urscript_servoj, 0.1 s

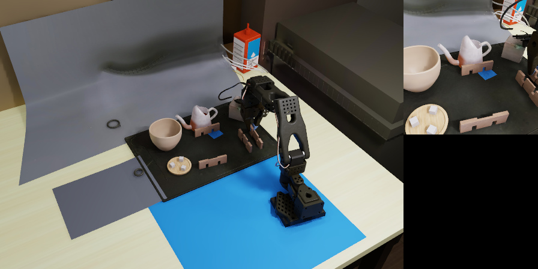R joints 1 36 -24 76 -84, 256 -14 25, 3 -1 -100, -3 100 -1, 5. Camera -517 393 758, 71 -23 -66, -31 -95 0
servoj([0.0187, 0.6229, -0.4166, 1.3258, -1.4745])
rq_move(243)

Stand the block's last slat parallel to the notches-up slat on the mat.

servoj([0.0165, 0.6563, -0.4643, 1.3685, -1.4703])
rq_move(250)
